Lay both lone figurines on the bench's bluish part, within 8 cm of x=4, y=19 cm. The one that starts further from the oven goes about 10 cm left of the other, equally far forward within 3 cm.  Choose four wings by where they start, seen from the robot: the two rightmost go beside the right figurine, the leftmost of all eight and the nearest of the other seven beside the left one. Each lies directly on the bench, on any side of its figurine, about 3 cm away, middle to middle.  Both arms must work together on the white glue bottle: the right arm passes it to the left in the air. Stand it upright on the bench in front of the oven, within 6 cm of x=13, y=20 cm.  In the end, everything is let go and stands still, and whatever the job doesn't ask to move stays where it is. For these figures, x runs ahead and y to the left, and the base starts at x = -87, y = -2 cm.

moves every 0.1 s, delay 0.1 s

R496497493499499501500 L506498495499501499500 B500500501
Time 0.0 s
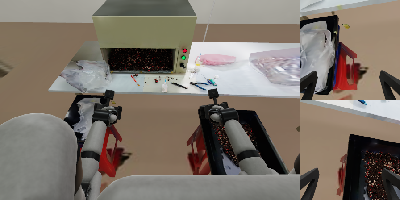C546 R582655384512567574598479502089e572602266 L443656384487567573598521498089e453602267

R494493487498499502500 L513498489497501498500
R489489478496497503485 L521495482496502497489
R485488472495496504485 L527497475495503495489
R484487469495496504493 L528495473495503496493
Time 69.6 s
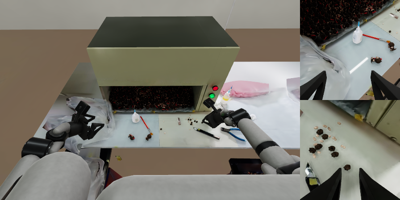C546 R573672374466582545581501559025e584593272 L439637347553553566577502437063e424591227

R499503501
R499501501
hold
hold
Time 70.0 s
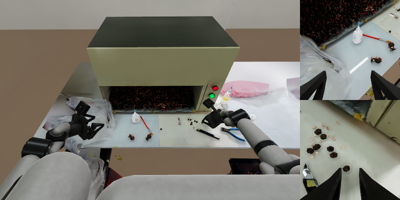C546 R573674374466582545581501559025e583593273 L439637347553553566577502437063e424591227

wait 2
R499502500
R497505500
R496507500
R496507500
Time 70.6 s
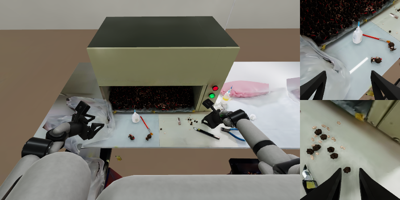C546 R573675374466582545581501559025e583593274 L439637347553553566577502437063e424591227

R496506501
R498503501
R499502501
R501503502
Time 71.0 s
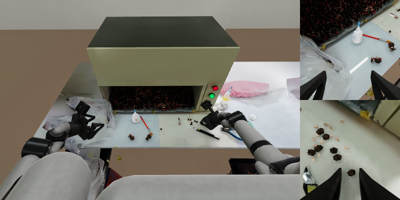C546 R571677374465582545580502560025e581593275 L439637347553553566577502437063e424591227

R501504501
R501504501
R501503501
R500504500
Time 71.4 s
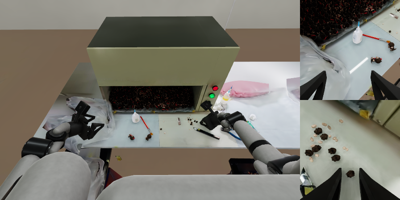C546 R571678375465582545580502560024e580593276 L439637347553553566577502437063e424591227

R500500500
hold
hold
hold
R500501499500500500495
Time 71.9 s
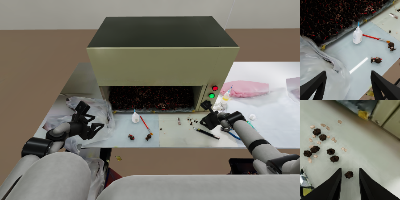C546 R571678375465582545580501560024e580593276 L439637347553553566577502437063e424591227

R500500501500500500495
R500500501500500500490
R500500500500500500491
R500500500500500500492
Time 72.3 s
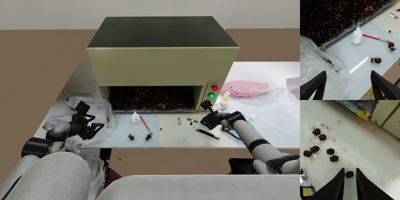C546 R571678375465582545580501559014e580593276 L439637347553553566577502437063e424591227

R500500500500500500494
R500500500500500500495
R500500500500500500495
R501496499500500500505
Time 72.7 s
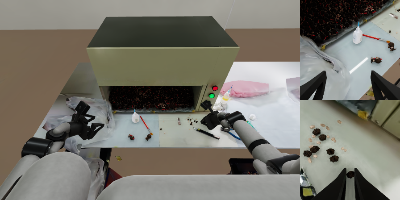C546 R571678375465582545580501559011e580593276 L439637347553553566577502437063e424591227

R501492498
R502483497
R502481492
R502486491
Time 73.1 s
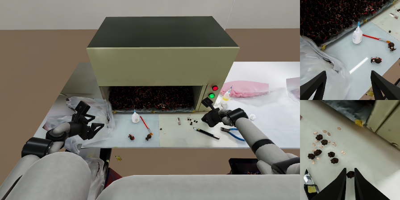C546 R572672376465582546581500559011e583593274 L439637347553553566577502437063e424591227

R502491493
R500499494
R499502496
R499503496
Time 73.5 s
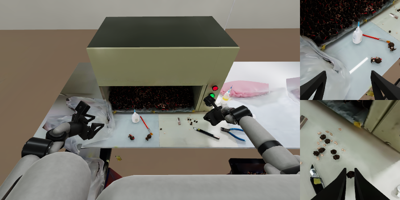C546 R573668375466582546581500559011e586593271 L439637347553553566577502437063e424591227

R499503497
R499502497
R499502497
R499502497
R498502497
R498502498
R498502498
R498502498
R498502498
R498502498
R499502498
R500501498
R500501498
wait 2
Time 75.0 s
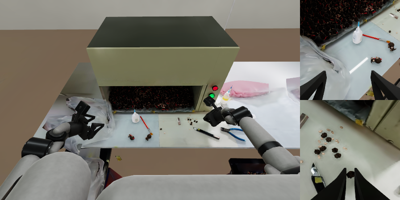C546 R573669374466582546581501559011e586593270 L439637347553553566577502437063e424591227

hold
hold
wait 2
R494501498500499500500
R489500497
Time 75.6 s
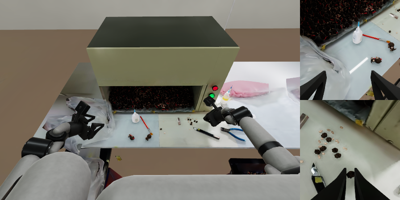C546 R572668374466582546580501559011e586593270 L439637347553553566577502437063e424591227

R477500493500496500500
R469500490500495500500
R477500493501497500500
R479500492501497499500
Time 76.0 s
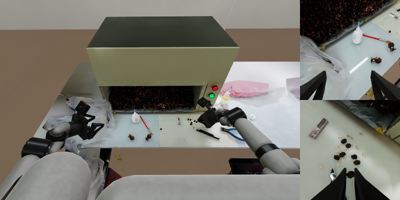C546 R562668370462582543577502564011e586594268 L439637347553553566577502437063e424591227

R474500491500497499500
R464498490501495499500
R477500494501497499500
R478500494501497500500
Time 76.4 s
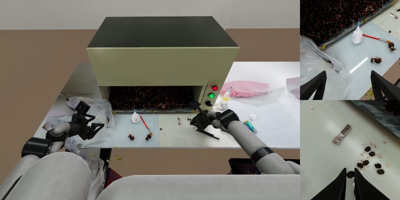C546 R551668366460582541573502568011e585596266 L439637347553553566577502437063e424591227

R474499493501497499500
R465498491501495499500
R475499494501497500500
R478499495501497499500
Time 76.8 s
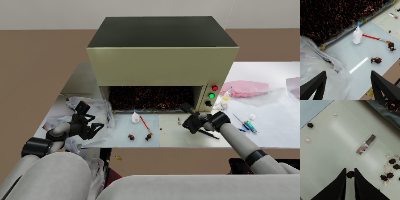C546 R540668362457582538569502573011e583597265 L439637347553553566577502437063e424591227

R473498494501496499500
R463497491501495500500
R476495498502497500500
R478497497501497499500
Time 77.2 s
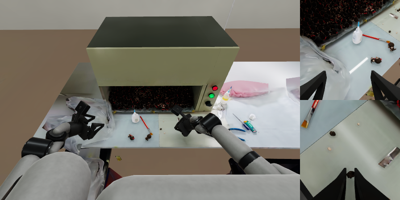C546 R529668358455582535564502577011e580599265 L439637347553553566577502437063e424591227

R472499493501496499500
R463497492501495500500
R475495498502497500500
R478497498502498499500
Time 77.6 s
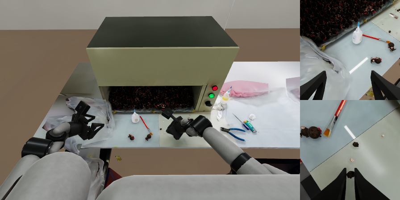C546 R517668353453582532560503580011e577600265 L439637347553553566577502437063e424591227

R473498496502497499500
R465498493501495500500
R471503496501496500500
R483509500502498498500
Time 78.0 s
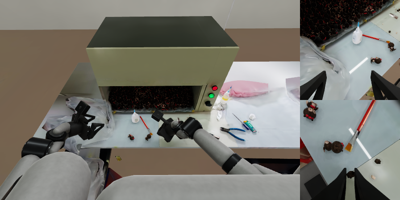C546 R506668350450582529555503584011e573601266 L439637347553553566577502437063e424591227

R487509500
R489508502502499500500
R494509504
R499511502
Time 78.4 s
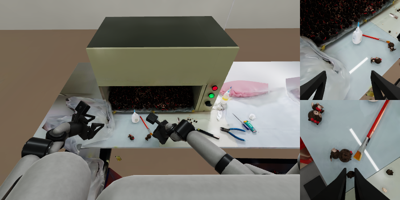C546 R501671349451582529553502585011e569601267 L439637347553553566577502437063e424591227

R499508503
R499505503
R500506503
R501507503
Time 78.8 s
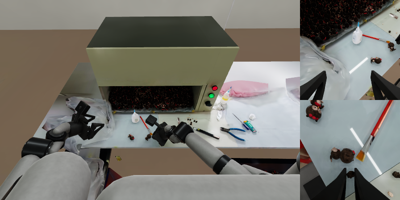C546 R500674348451582529553502585011e568602267 L439637347553553566577502437063e424591227

R501508503
R501506503
R501504504
R501502504501500499514
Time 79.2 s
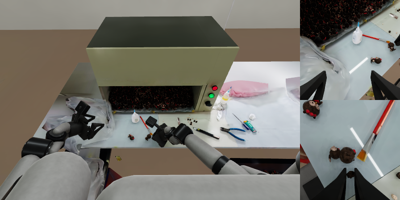C546 R500677348451582529553502585011e567602267 L439637347553553566577502437063e424591227

R501501504501500499509
R501500504501500500505
R501500503
R501500504
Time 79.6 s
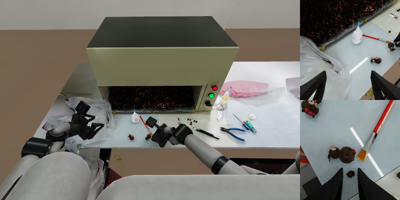C546 R500677348451582529553502585020e567602267 L439637347553553566577502437063e424591227

R501500504
R501500504
R501500504
R501500504
R501500503
R500499503
R500499502
R501499502
hold
hold
R501499502
R501499502
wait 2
R500495501
R500490501
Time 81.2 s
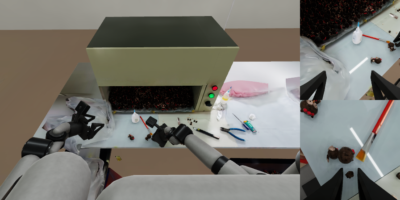C546 R500677348451582529553502585020e567602267 L439637347553553566577502437063e424591227

R501480502
R504474501
R513473504501501500500
R523477507501502501500
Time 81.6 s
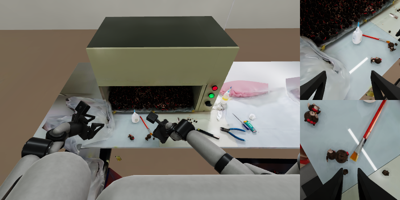C546 R502669351451581531554500584020e570601267 L439637347553553566577502437063e424591227

R534491508500503501500
R538500510500503501500
R534503509500502502500
R532502509501502503500
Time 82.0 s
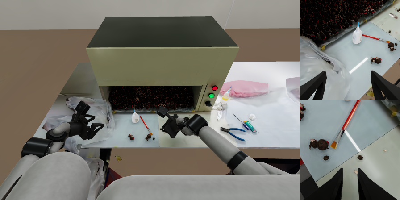C546 R514664356451580535557499582020e577599266 L439637347553553566577502437063e424591227

R533504508501503503500
R534507507500503502500
R522508501
R523508502499502502500
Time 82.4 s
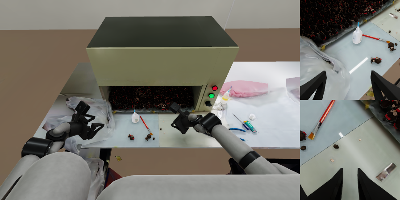C546 R527664361450577539560498580020e581598265 L439637347553553566577502437063e424591227

R527506506500502503500
R537508508500504502500
R525507503
R521505504499502502500
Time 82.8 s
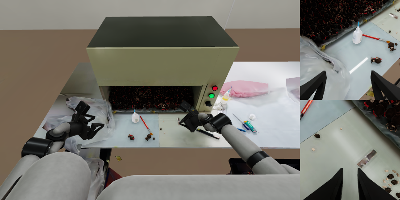C546 R539665365450575543563498577020e584597264 L439637347553553566577502437063e424591227

R525506506500502503500
R536506511500503502500
R523504506
R520503507500502502500
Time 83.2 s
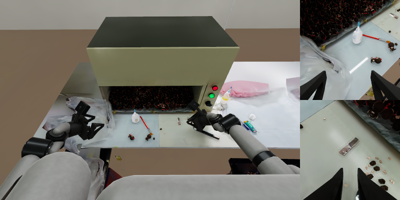C546 R550667368450574544566499575020e585596265 L439637347553553566577502437063e424591227

R521503509501502503500
R525506508500503502500
R517503507
R507500505501501502500
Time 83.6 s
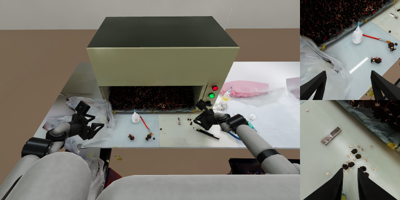C546 R559669371450573546568500573020e586595267 L439637347553553566577502437063e424591227

R505502505
R505505503
R506506502
R505503504500501501500
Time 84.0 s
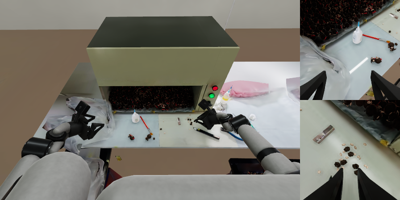C546 R562670373449572548569500573020e585595269 L439637347553553566577502437063e424591227

R505502505
R503502503
R501504502
R499505502
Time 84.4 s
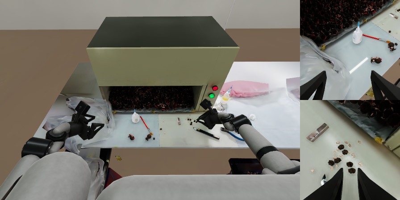C546 R564670374450571548569500572020e584594270 L439637347553553566577502437063e424591227

R498504501
R498502500
hold
hold
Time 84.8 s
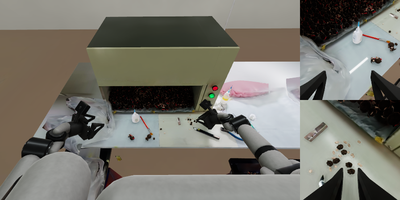C546 R564672375449571548569500572020e583594272 L439637347553553566577502437063e424591227

hold
R499503500
R499504501
R499508501
R498510501
R498511501
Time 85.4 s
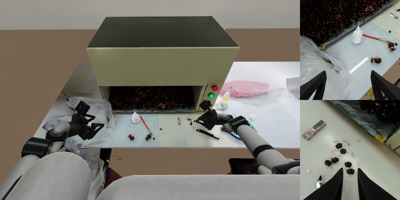C546 R564674375449572548569500572020e582594273 L439637347553553566577502437063e424591227

R497509502
R498505502
R498502502
R499501501501500501495
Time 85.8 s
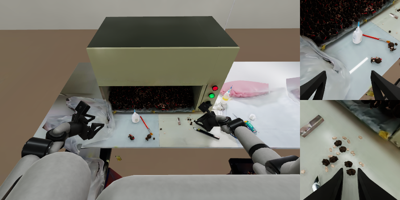C546 R564677375449571548569500572020e579594276 L439637347553553566577502437063e424591227

R499501500500500501495
R499501499500500500491
R499501499500500500493
R500501499500500500495
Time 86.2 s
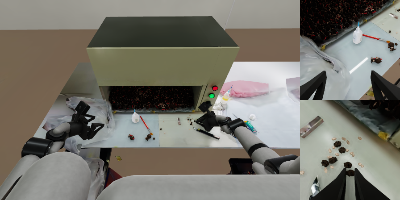C546 R564677376449571549569500572011e579593276 L439637347553553566577502437063e424591227

R500501499499500500495
R500501499500500500495
R500496499500500500505
R500492499
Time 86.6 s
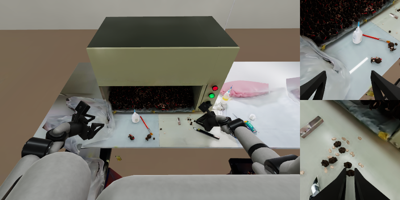C546 R564677376449571549569500572011e579594276 L439637347553553566577502437063e424591227

R502484498
R503483494
R503487492
R503493493
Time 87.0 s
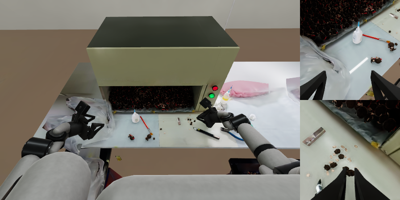C546 R564669377449570550569499572011e583594272 L439637347553553566577502437063e424591227

R500499494
R499502495
R498503495
R498503495
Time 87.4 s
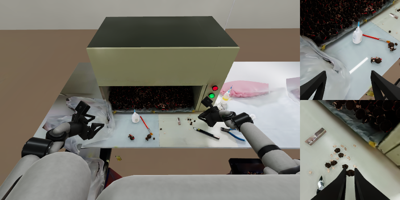C546 R565667376449570550569499572011e585594270 L439637347553553566577502437063e424591227

R498503496
R498503497
R499503497
R499503497
R498502497
R498502497
R499503497
R499503497
R498503497
R498502497
R498502497
R499503497
R499503497
R498503497
R498502497
R498502497
R499503497
R499503497
R499503497
R498502497
R498502497
R494503494
R489503492
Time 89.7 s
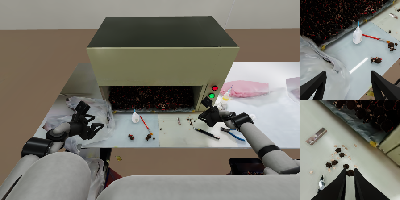C546 R564667376449571549569499572011e585594270 L439637347553553566577502437063e424591227

R477502487
R470502484
R476503487499499500500
R478504486
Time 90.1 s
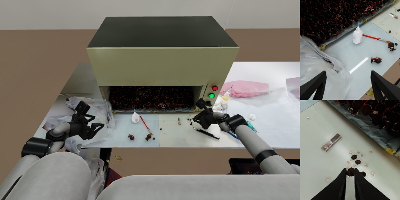C546 R555667372448570549568500573011e585596266 L439637347553553566577502437063e424591227

R475501485
R465500483500499500500
R476504486
R479503487
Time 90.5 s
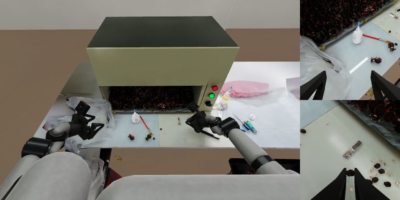C546 R545667366447571547567500574011e584598262 L439637347553553566577502437063e424591227

R474500486
R464499483500499501500
R476503487
R478502488
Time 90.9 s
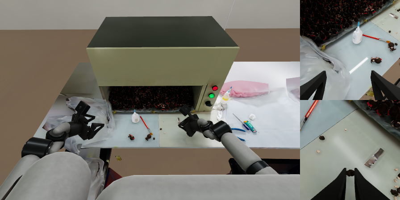C546 R534667361447570547567501575011e582601259 L439637347553553566577502437063e424591227

R473500487500500499500
R462498483
R475501488
R478500489500500500500
